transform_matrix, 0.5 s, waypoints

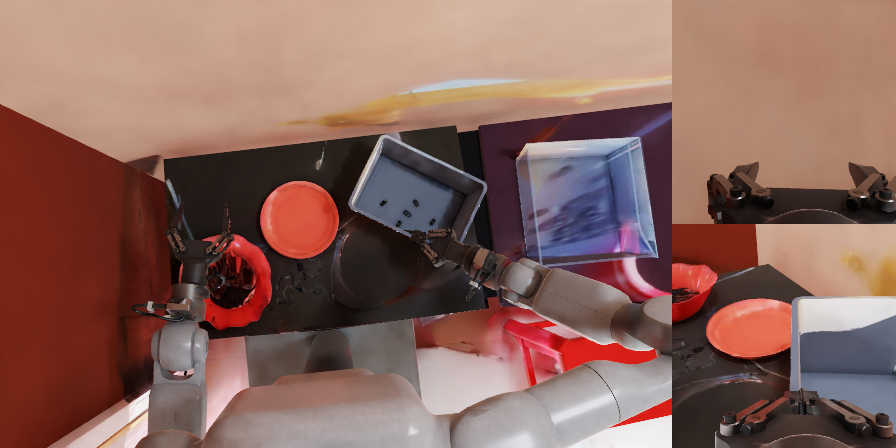R 329 -224 126, 44 70 -56, 85 -52 2, 3. L 418 210 319, 96 -15 -26, -16 -99 -1, 89. Camera 273 -44 1408, 7 -1 -100, -10 -99 0
right matrix: 0.275 0.853 0.444 0.329 0.489 -0.521 0.699 -0.224 0.828 0.025 -0.560 0.126; gripper: 0.003
left matrix: 0.251 -0.157 0.955 0.418 -0.048 -0.988 -0.150 0.210 0.967 -0.008 -0.256 0.319; gripper: 0.089

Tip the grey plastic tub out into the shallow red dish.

right matrix: 0.317 0.802 0.507 0.320 0.459 -0.597 0.658 -0.209 0.830 0.024 -0.557 0.160; gripper: 0.000
